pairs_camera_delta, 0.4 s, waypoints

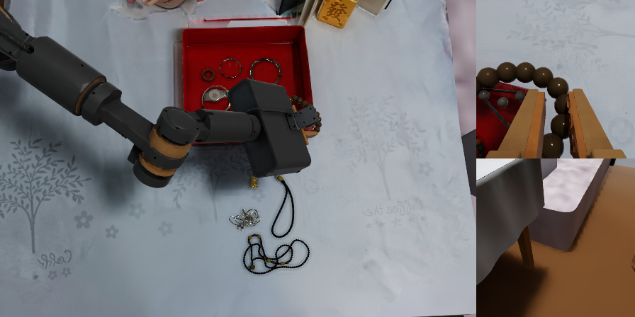R -9 529 547, 82 -28 50, 44 86 -24, 72. L 121 -49 678, 69 -3 72, 30 92 -24, 9. Camera 762, 3 -26 -96

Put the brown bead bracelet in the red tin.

R: rotation rx=+0.0 ry=+0.0 rz=-0.1 | L: position x=-9 y=-52 z=-15 rotation rx=-0.3 ry=+1.3 rz=+2.3 grip=-9
